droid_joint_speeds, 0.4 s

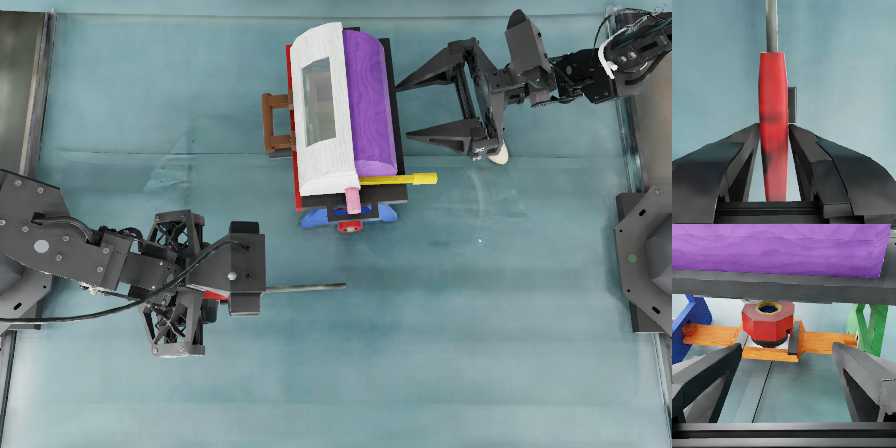R joints -53 26 46 -66 -76 15, 187 -96 86, -18 98 -10, 98 18 1, 61. L joints -13 -7 40 4 41 -19, -53 149 90, 1 -25 -97, -100 -6 0, 18. Camera -155 2 783, 26 0 -97, 1 -100 0

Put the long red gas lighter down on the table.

[0.00, 0.00, 0.00, 0.00, 0.00, 0.00, 0.07, -0.01, 0.17, 0.03, 0.05, -0.23, -0.06, 1.00]
